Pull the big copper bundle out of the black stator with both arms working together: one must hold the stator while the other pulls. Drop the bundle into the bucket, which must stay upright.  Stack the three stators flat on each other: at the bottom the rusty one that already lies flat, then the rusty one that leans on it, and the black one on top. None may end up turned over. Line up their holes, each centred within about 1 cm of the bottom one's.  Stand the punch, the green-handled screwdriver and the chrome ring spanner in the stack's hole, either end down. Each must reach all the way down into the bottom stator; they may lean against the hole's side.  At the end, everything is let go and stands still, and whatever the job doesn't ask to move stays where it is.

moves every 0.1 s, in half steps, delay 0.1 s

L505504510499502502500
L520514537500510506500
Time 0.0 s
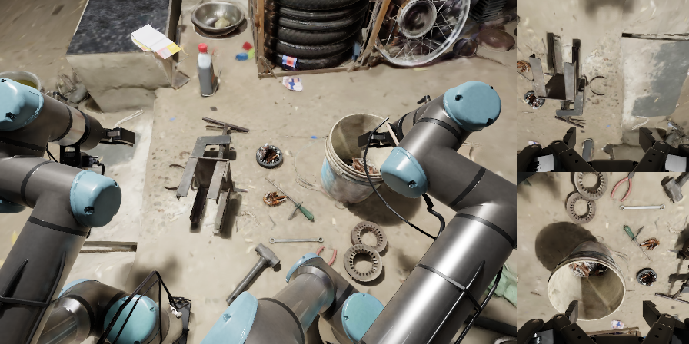C556 R584645367498588547400497500088 L415641368501587550400502499088

L546530579501520515500
L581554626501534526500
L621582668502548535500
L664616701502562546500
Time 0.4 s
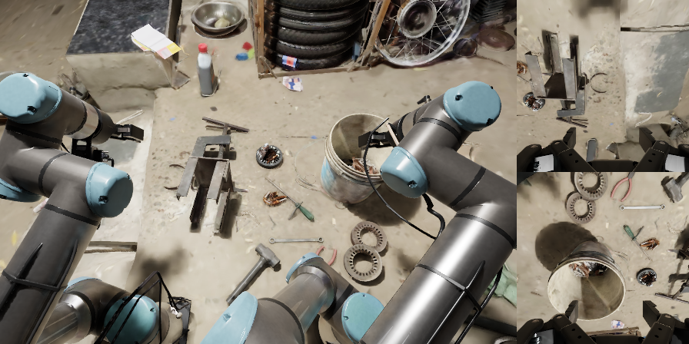C556 R584645367498588547400497500088 L419644376500587550400496506088

L640598663501552537500
L674626669503560544500
L631598619503544531500
L672630629504554540500
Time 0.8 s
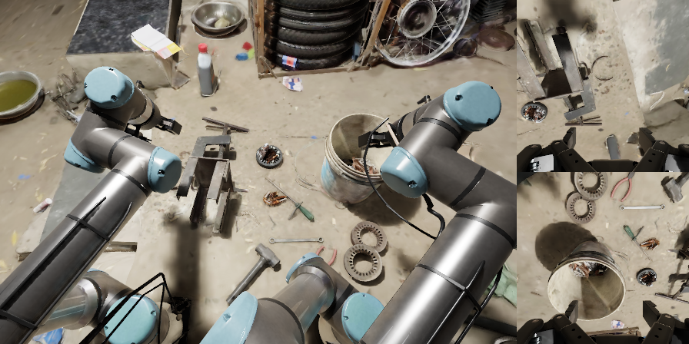C556 R584645367498588547400497500088 L435655396497586551405482526088

L713668632506566547500
L681642605504554540500
L718678597506564547500
L662636564504548536500
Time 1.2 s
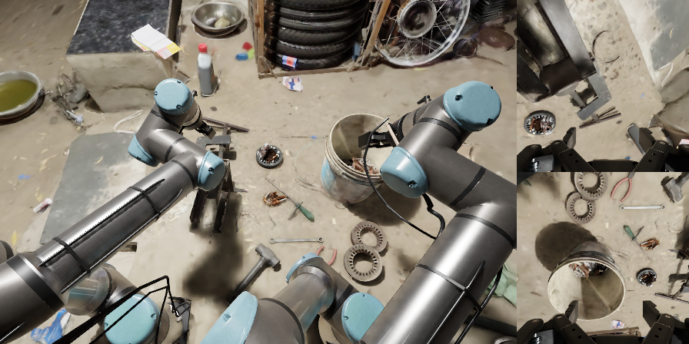C556 R584645367498588547400497500088 L459673413495584554420464549088

L693670554507558543500
L716700539508566548500
L678666527507554539500
L691688509509558544500
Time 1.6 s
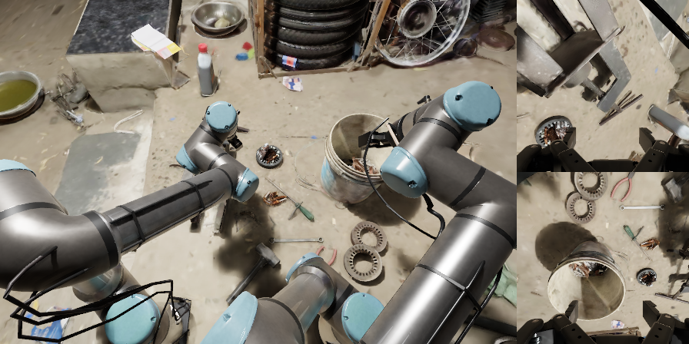C556 R584645367498588547400497500088 L482693421493582557442450564088

L689696491511560547500
L646656486508546537500
L645660472510548538500
L628652464508544535500
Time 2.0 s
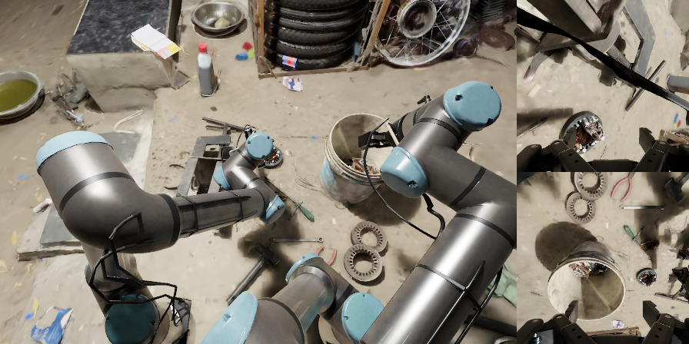C556 R584645367498588547400497500088 L503715422493578562468440573088

L613640461510542531500
L588612464507534526500
L557576474505522517500
L533546485503514510500
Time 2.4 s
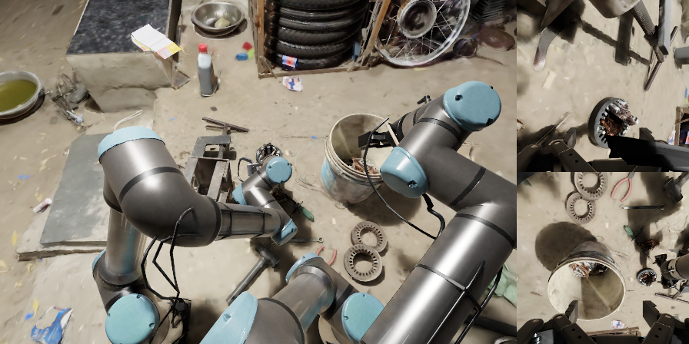C556 R584645367498588547400497500088 L517731418494575566488434574088

L516524491502506505500
L508512495
L503506497
L503504499
